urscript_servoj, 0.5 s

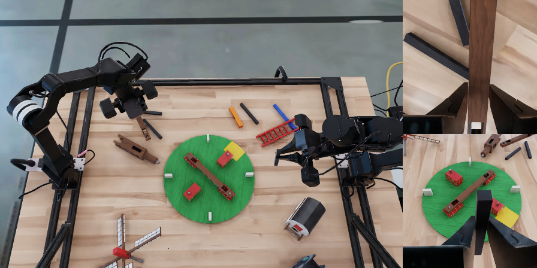R joints 0 46 43 -34 1 1, 5 -189 214, 2 80 -59, 100 -3 0, 9. L joints 50 99 64 -49 -2 113, 248 263 59, 9 -3 -100, -44 90 -6, 18. Camera -297 26 1022, 41 0 -91, -1 -100 -1
servoj([0.0005, 0.8093, 0.7533, -0.5907, 0.0187, 0.0101]) # right
rq_move(225) # right
servoj([0.8730, 1.7259, 1.1109, -0.8565, -0.0308, 1.9784]) # left
rq_move(198) # left

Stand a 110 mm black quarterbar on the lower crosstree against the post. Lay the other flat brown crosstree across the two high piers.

rq_move(255) # right
servoj([0.5620, 1.7482, 1.2233, -0.9929, -0.0408, 1.1372]) # left
rq_move(255) # left
